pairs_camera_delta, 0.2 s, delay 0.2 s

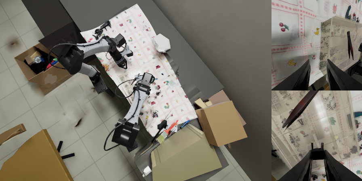R 32 4 961, -4 2 100, 99 -16 4, 28. L -79 -175 1005, 42 50 76, 44 62 -65, 37. Camera 1016, 0 -18 -98

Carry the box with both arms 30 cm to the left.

R: position x=+1 y=+1 z=-22 rotation rx=+1.2 ry=-0.8 rz=-1.3 grip=+68 | L: position x=+4 y=+6 z=+7 rotation rx=-0.4 ry=-0.3 rz=+0.6 grip=-37
